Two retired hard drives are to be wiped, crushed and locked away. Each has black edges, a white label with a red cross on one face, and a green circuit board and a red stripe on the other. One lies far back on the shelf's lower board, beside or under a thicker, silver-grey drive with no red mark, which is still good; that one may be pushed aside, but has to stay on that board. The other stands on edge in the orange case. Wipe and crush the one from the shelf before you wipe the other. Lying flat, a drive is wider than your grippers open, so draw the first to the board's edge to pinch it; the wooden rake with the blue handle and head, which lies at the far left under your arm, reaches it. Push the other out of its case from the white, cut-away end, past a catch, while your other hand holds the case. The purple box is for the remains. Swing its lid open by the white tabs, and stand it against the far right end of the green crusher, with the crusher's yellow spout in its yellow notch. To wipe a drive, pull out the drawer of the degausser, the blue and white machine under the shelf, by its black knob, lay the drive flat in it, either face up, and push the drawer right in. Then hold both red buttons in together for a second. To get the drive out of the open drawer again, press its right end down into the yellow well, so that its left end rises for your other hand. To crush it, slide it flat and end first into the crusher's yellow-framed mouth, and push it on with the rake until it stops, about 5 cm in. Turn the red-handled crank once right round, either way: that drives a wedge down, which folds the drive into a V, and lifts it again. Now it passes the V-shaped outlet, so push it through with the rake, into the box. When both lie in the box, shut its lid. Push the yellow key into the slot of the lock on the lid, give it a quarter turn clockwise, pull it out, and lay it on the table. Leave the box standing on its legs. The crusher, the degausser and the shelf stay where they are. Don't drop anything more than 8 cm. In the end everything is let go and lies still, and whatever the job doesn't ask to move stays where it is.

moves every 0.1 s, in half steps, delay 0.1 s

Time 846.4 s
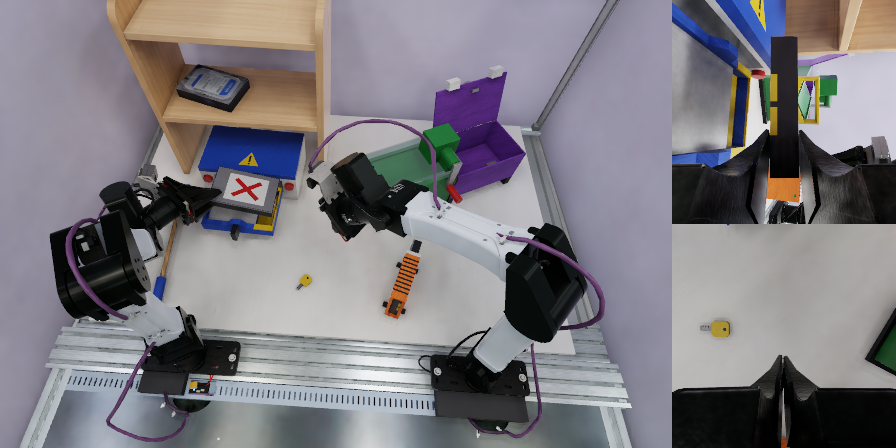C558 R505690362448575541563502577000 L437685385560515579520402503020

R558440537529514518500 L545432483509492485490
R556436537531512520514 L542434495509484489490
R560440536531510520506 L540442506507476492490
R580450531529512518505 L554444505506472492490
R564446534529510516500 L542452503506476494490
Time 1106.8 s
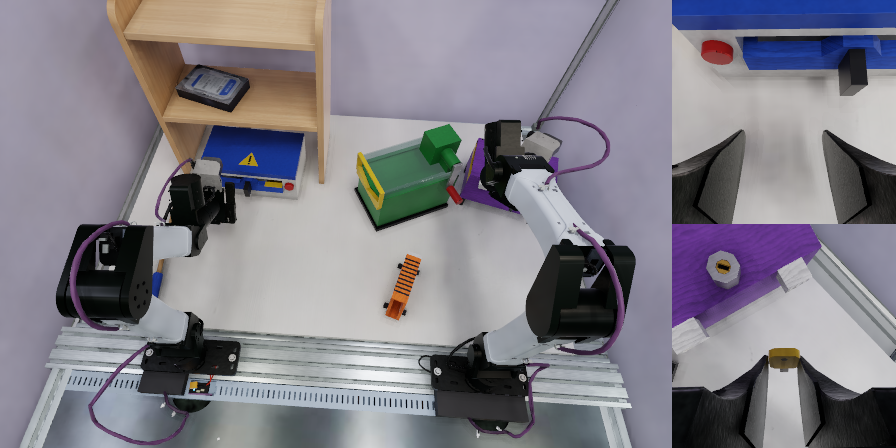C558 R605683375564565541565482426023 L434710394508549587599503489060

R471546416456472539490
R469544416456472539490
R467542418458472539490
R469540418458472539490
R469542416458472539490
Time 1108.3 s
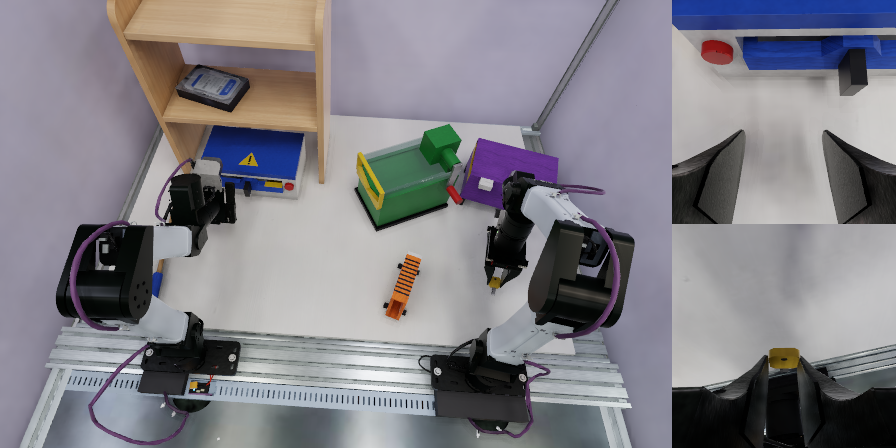C558 R595710337506599489596491472023 L434710394508549587599503489060

R484544469485490521490
R489538487495496514490
R492532496499498512490
R492526498501500510490
R492522498501500510490
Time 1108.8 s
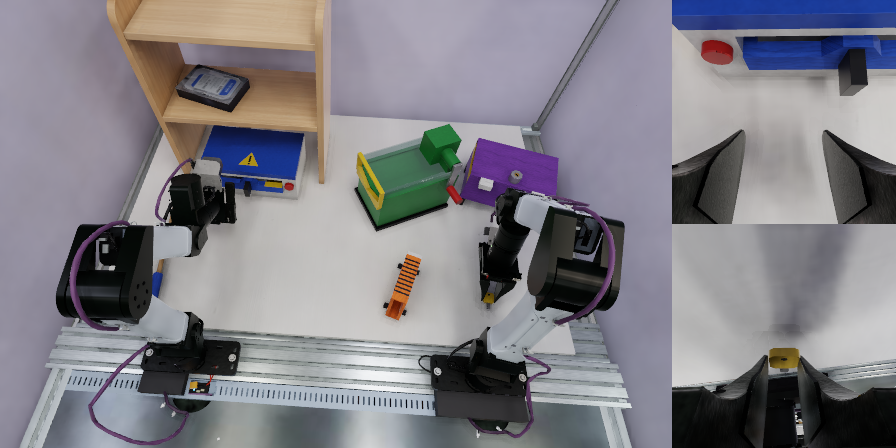C558 R594718333501598480597495477023 L434710394508549587599503489060

R492514494501500510490
R492506494498500508490
R492500494498500508530
R492498493496502508530
R492496493497502510528
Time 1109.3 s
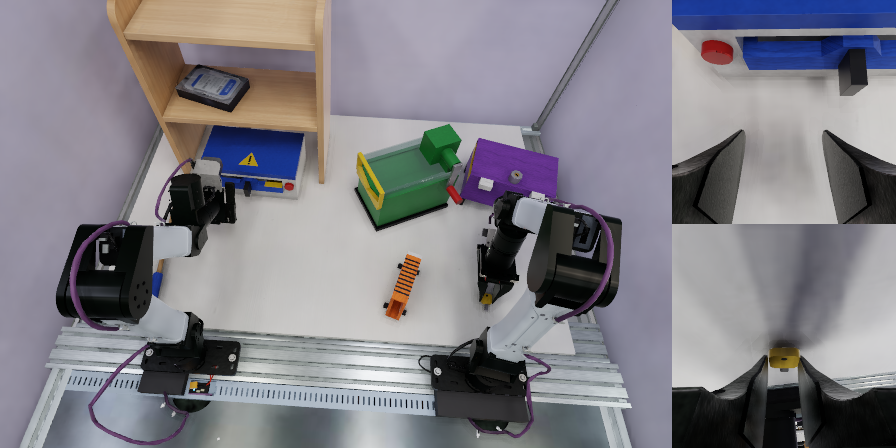C558 R594721333501598482597495478037 L434710394508549587599503489060

R491496491497502510500
R493496490496500508500
R493496490496500506500
R496496492496500504500
R496458492
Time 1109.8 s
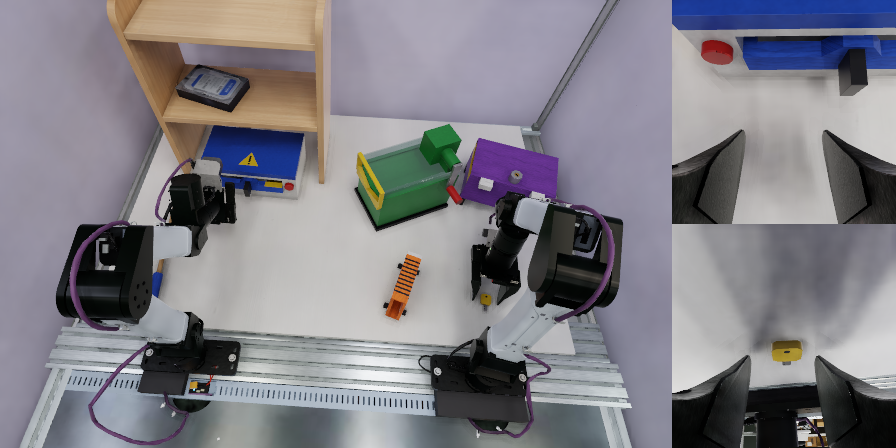C558 R593721333498598482597498477052 L434710394508549587599503489060

R498422494
R500386500
R505362512506500498500
R504394508
R500434494
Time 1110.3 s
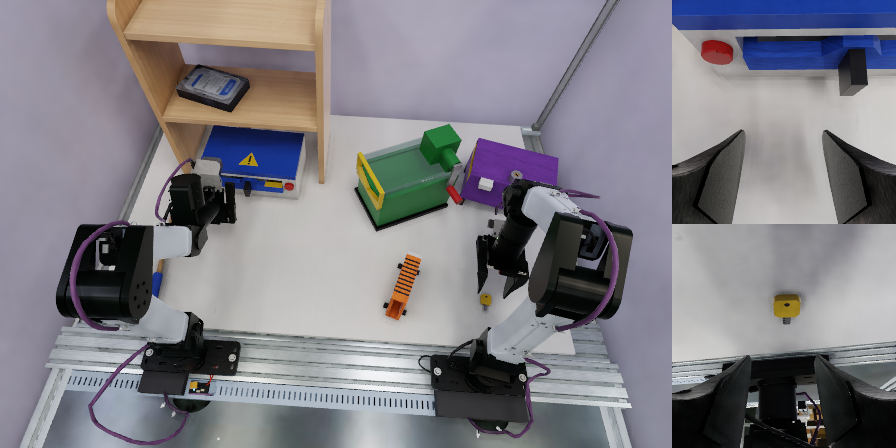C558 R593708334496598481597499477052 L434710394508549587599503489060

R497470486
R500482492
R502486502
R502488506
R505490510506500498500
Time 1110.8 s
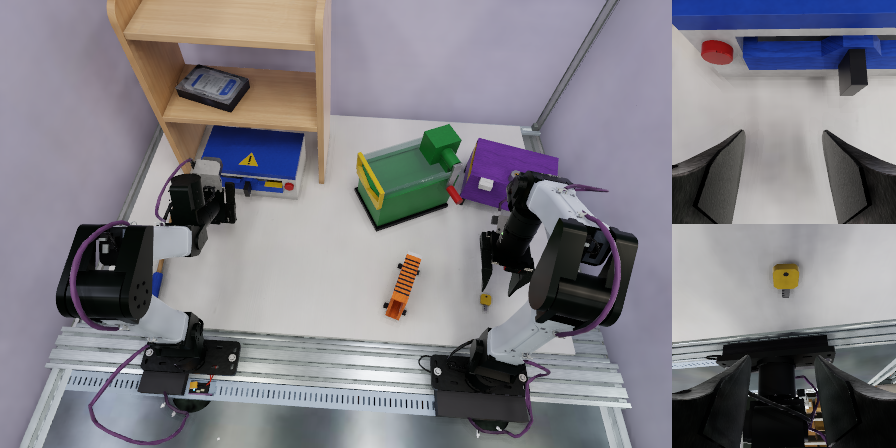C558 R592703331496597477597499477052 L434710394508549587599503489060

R505490510506500498500
R505492510506500498500
R502496506
hold
hold
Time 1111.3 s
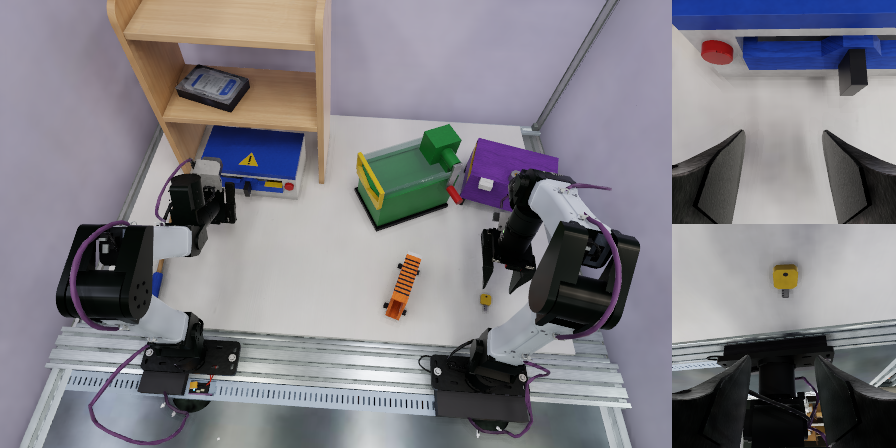C558 R593702332496598480597499477052 L434710394508549587599503489060

hold
hold
hold
hold
hold
